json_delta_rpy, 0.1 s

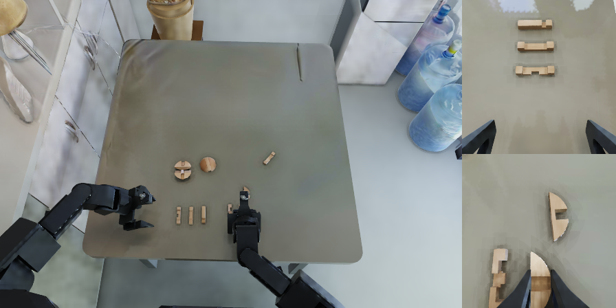R 443 -86 19, 65 5 -76, 6 -100 -1, 17. L 417 201 68, 3 -64 -77, -100 -5 0, 81. Camera 78 -49 1154, 45 0 -89, 3 -100 1

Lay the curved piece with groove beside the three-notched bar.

{"right": {"position": {"x": -0.7, "y": 0.0, "z": 0.0}, "rotation": {"roll": -0.1, "pitch": 0.3, "yaw": -0.2}, "grip": 0.09}, "left": {"grip": 0.82}}
